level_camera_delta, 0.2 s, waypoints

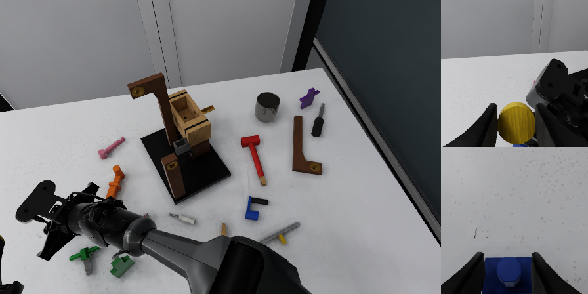R -357 576 219, -72 64 27, 35 -1 94, 34. L -364 425 113, -10 21 97, 99 1 10, 30. Camera 646, 0 81 58, 100 0 0

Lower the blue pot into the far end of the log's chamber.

R500500500500500500466 L500500500500500500470
